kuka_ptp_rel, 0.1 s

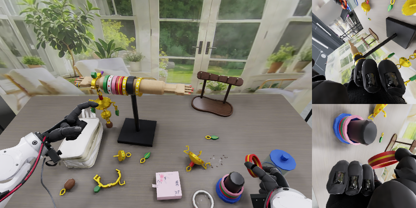R joints -131 -43 91 -129 47 39 -51, 345 -333 134, 80 45 -40, -13 78 61, 69, tips -44 -107 210, -30 -194 207, -10 -117 108, 4 -115 106, 15 -113 96. L joints 97 -51 -90 -92 -9 -27 -28, 436 199 258, -11 -99 4, 99 -11 -8, 93, tips -66 102 194, -46 217 193, -8 129 111, 4 125 97, 20 119 86. Camera 87 -21 690, 73 2 -68, 2 -100 -1

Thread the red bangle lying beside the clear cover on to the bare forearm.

R: PTP_REL {A1 2.14, A2 -0.44, A3 -0.84, A4 -0.11, A5 0.94, A6 0.15, A7 0.41}
R: GRIP(62.7)
